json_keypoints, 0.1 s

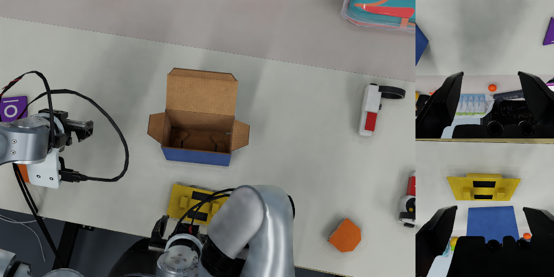R 160 18 77, 50 6 -87, -12 99 1, 81. L 258 258 142, 41 5 -91, -11 99 0, 64. Camera 115 -26 899, 24 7 -97, 28 -96 0
{"right": {"points": [100.3, 10.2, 180.8, 165.9, -32.5, 76.7, 154.1, 68.0, 77.2]}, "left": {"points": [208.5, 252.1, 251.6, 253.2, 299.6, 142.5, 262.8, 216.3, 142.4]}}

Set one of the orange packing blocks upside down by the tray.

{"right": {"points": [101.6, 10.2, 180.7, 167.2, -34.5, 77.4, 156.1, 66.5, 76.5]}, "left": {"points": [195.9, 274.0, 239.0, 236.9, 324.6, 128.5, 245.4, 234.4, 127.5]}}
